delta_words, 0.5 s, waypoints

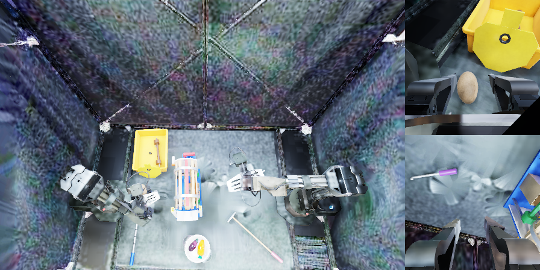R 153 995 276, -10 94 33, -94 1 -33, 30. L -309 1160 280, -29 59 75, 93 -3 38, 47. Camera 1236, -1 89 45, 100 1 0

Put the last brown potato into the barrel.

R right 0 tipaway 0 open 1 L left 5 down 17 away 1 tipaway 1 ccw 1 tipleft 2 open 1
